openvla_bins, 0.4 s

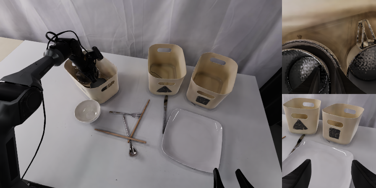R 238 221 409, 6 -65 75, 100 -1 -8, 53. L -239 -95 743, 10 35 93, 54 77 -34, 19. Camera 641, 0 -58 -82

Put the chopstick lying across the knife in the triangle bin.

64 109 158 68 108 56 61 130 115 89 133 133 131 51
